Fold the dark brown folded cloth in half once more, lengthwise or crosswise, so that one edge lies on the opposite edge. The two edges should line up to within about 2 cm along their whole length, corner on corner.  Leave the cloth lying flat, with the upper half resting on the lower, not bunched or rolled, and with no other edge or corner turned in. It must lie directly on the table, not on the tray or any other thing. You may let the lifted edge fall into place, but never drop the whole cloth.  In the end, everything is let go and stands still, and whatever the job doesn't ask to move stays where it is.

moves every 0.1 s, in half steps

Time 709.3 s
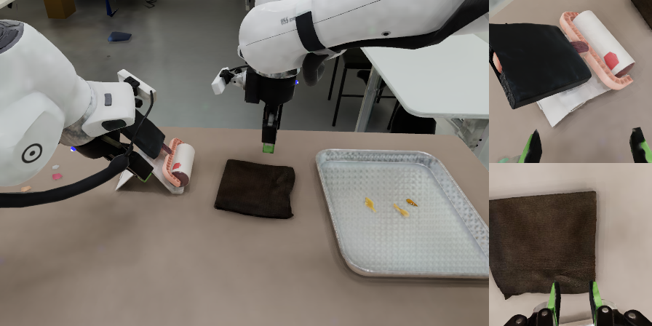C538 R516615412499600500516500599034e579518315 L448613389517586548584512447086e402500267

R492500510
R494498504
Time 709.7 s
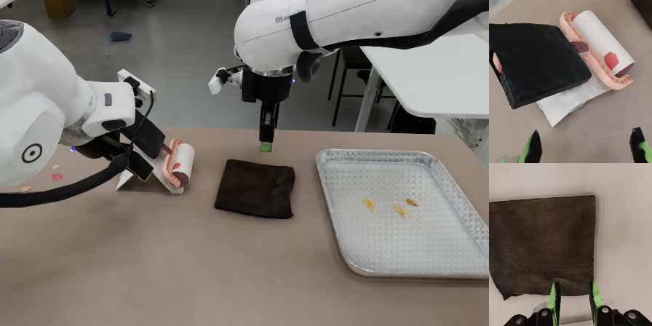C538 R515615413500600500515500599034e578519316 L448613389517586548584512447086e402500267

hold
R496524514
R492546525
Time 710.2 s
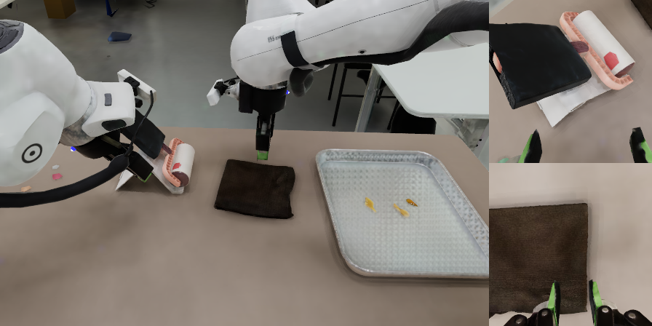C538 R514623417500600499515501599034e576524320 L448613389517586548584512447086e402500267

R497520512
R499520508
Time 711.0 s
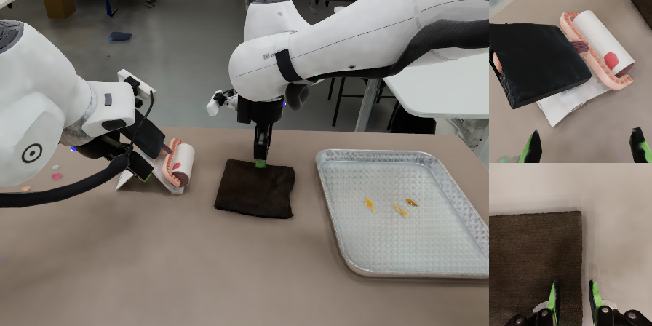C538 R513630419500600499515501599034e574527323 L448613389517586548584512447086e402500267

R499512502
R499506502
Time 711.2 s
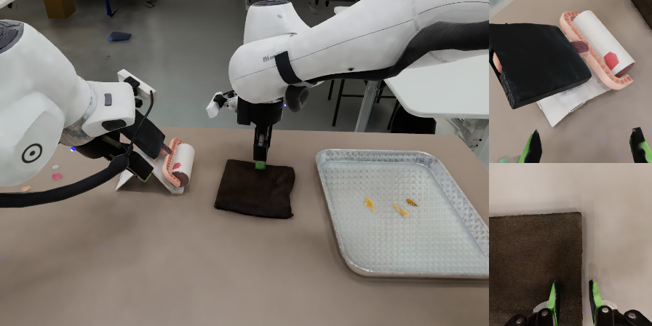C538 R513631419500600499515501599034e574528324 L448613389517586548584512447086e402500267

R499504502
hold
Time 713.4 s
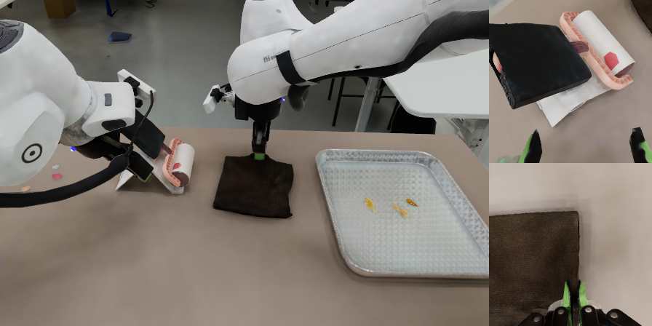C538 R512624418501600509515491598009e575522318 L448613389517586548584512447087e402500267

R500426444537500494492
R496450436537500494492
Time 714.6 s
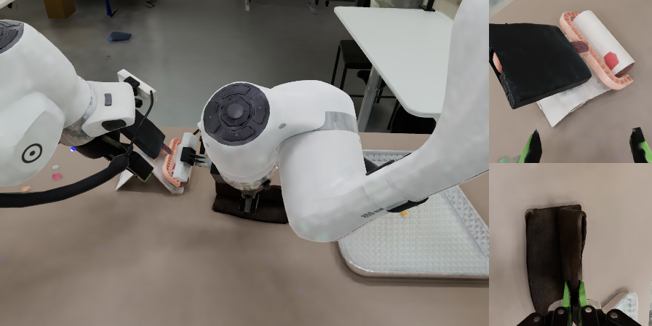C538 R508619384509579560512439578009e582505289 L448613389517586548584512447087e402500267

R499530476512500498492
R496526479509500499492
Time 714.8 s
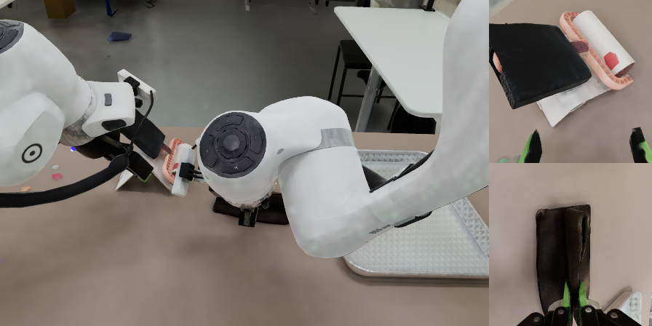C538 R507622381510577563512436576009e581505289 L448613389517586548584512447087e402500267

R498510490506500500492
R500510496
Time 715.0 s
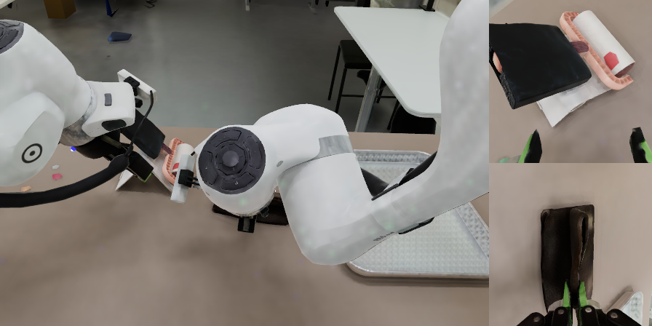C538 R507623380510576564512435575009e581505289 L448613389517586548584512447087e402500267

R500512496503500499492
R499518493
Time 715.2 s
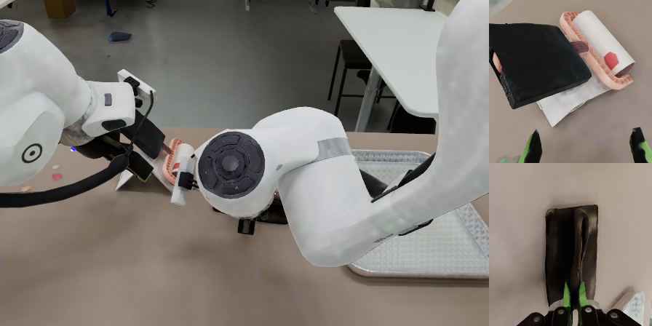C538 R507625380510576565511435575009e580506290 L448613389517586548584512447087e402500267

R499516493
R498512495
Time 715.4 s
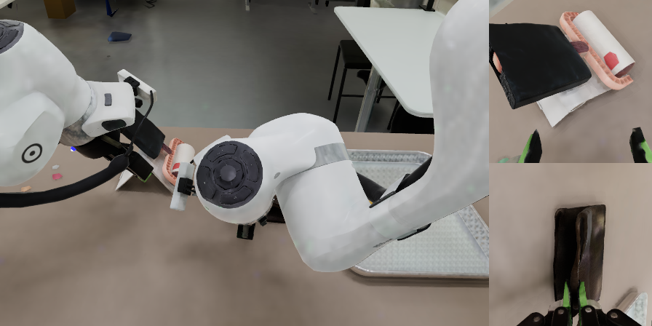C538 R507626379510575565511434575009e579506290 L448613389517586548584512447087e402500267

R500512496503500499492
R498512495
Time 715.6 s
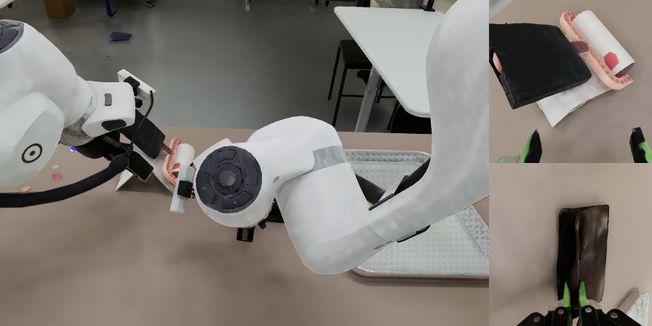C538 R507627379510575565511434574009e579506290 L448613389517586548584512447087e402500267

R500508496
hold
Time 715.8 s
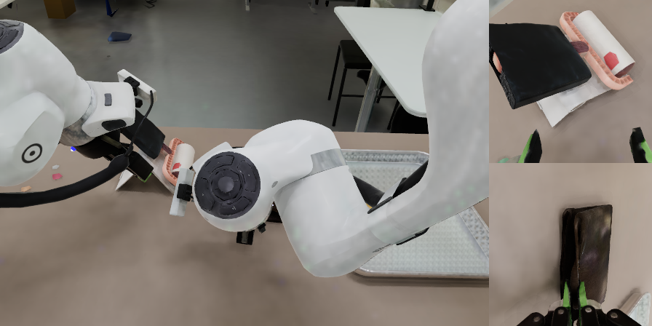C538 R507628378510575565511434574009e578506290 L448613389517586548584512447087e402500267

hold
hold
hold
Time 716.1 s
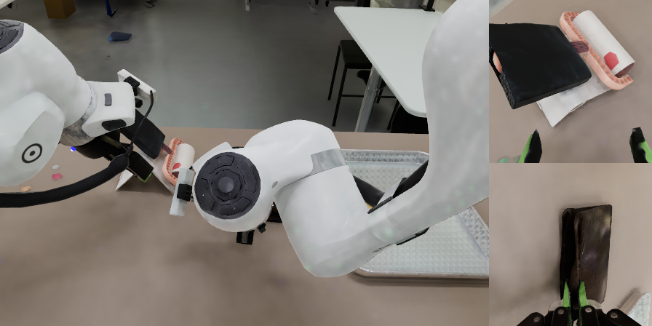C538 R507628379510575566511434574009e578506290 L448613389517586548584512447087e402500267

hold
hold
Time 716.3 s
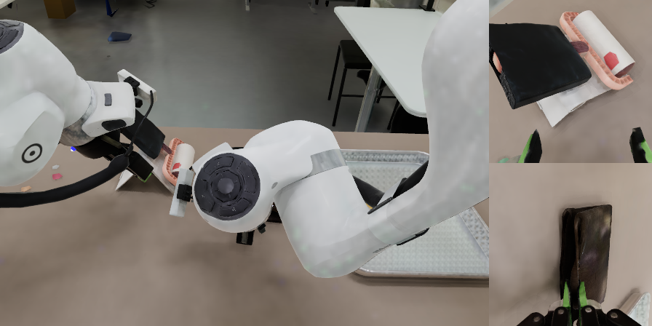C538 R507628378510575566511434574009e578506290 L448613389517586548584512447087e402500267

hold
hold
R500498500502500501526
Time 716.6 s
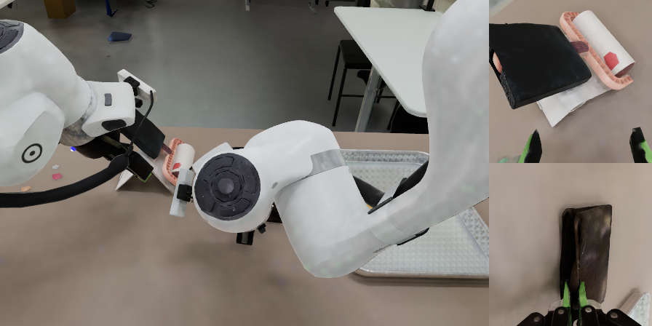C538 R507628378510575566511433574009e578506290 L448613389517586548584512447087e402500267

R500496500502500501526
R501496498500500500524
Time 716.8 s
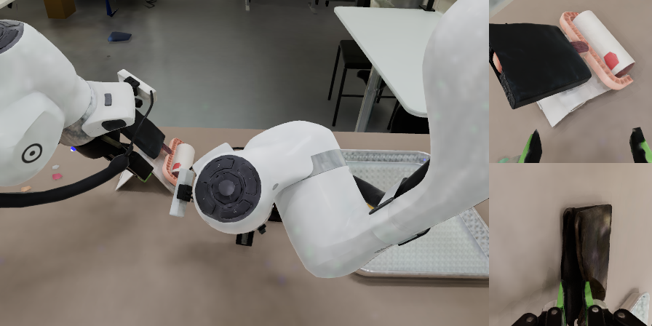C538 R507628379510574566511433573019e578506290 L448613389517586548584512447087e402500267

R500494496500500500515
R498482484498500499506
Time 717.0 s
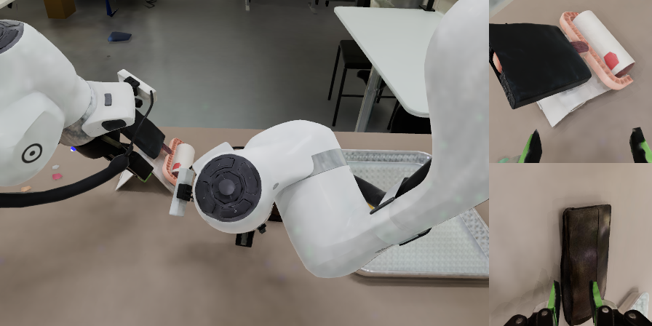C538 R507627378510574566511433573035e579506290 L448613389517586548584512447087e402500267

R498468473
R497442460
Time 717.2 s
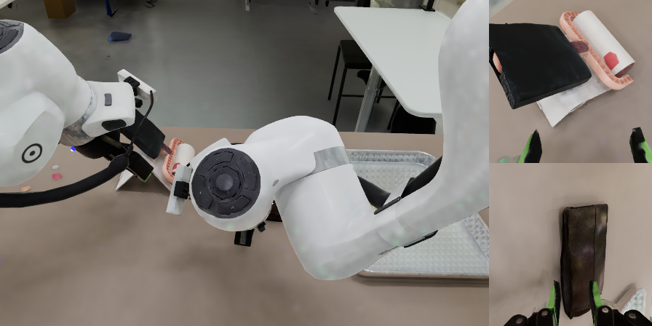C538 R506623375510574566511433573034e581504287 L448613389517586548584512447087e402500267

R496428453
R495426455
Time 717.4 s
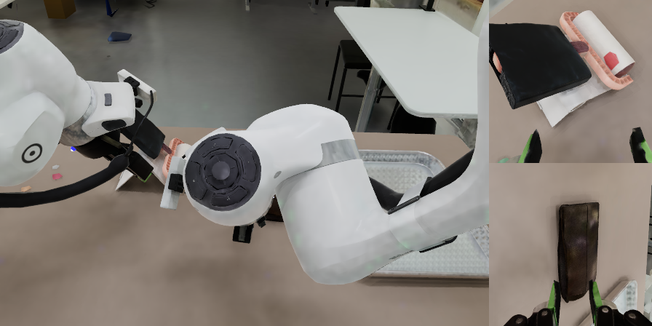C538 R505615370510574566511433573034e586502283 L448613389517586548584512447087e402500267

R497436460
R500470478
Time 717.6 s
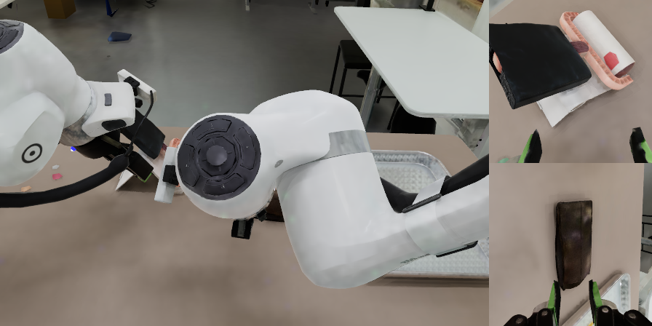C538 R505609367510574566511433573034e589501279 L448613389517586548584512447087e402500267

R501492492
R500506500
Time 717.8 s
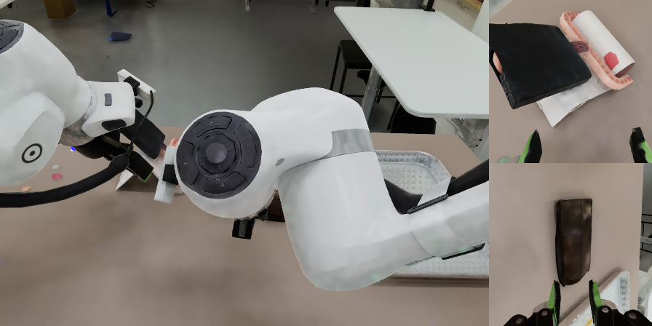C538 R506609366510574566511433573034e590501279 L448613389517586548584512447087e402500267

R497502503
hold
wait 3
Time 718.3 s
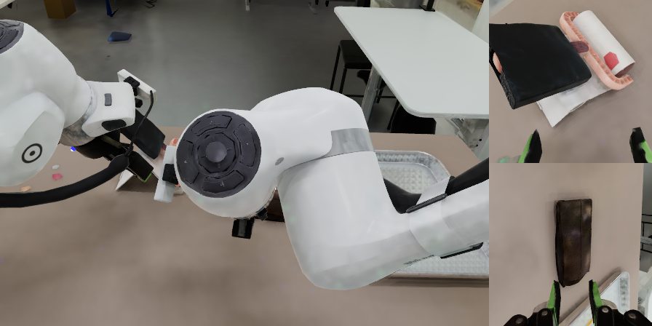C538 R505609367510574566511433574034e590501279 L448613389517586548584512447087e402500267

hold
hold
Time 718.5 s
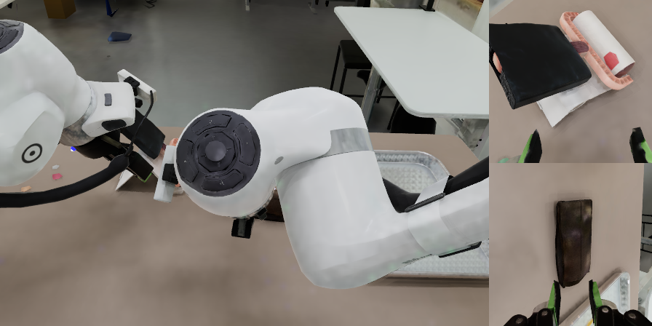C538 R505609367510575566511433574034e589501279 L448613389517586548584512447087e402500267

hold
hold
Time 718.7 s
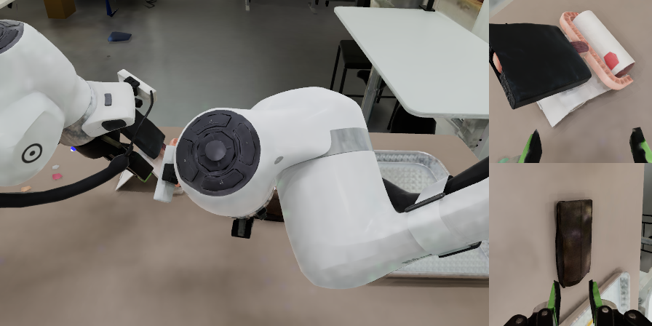C538 R505609367510575566511433574034e589501279 L448613389517586548584512447087e402500267

hold
hold
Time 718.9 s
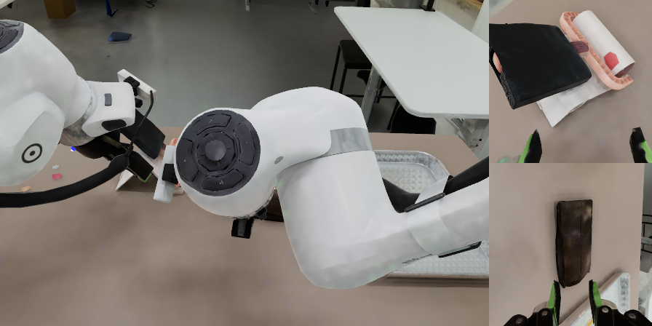C538 R505609367510575566511433574034e589501279 L448613389517586548584512447087e402500267

hold
hold
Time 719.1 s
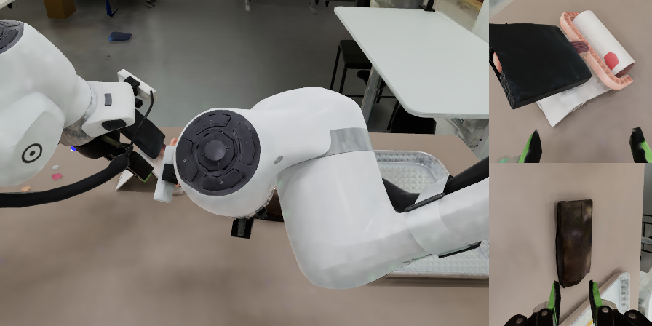C538 R505609367510575566511433574034e589501279 L448613389517586548584512447087e402500267

hold
hold
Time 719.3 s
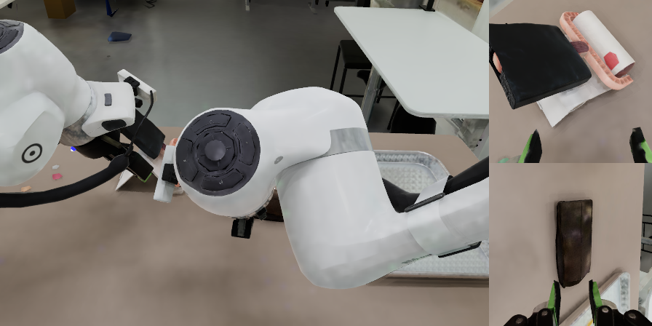C538 R505609367510575566511433574034e589501279 L448613389517586548584512447087e402500267

hold
hold
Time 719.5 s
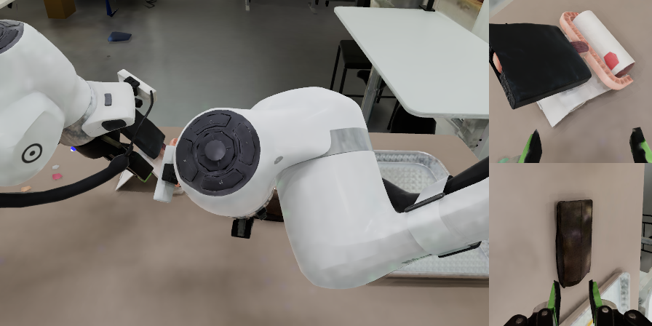C538 R505609367510575566511433574034e589501279 L448613389517586548584512447087e402500267

done
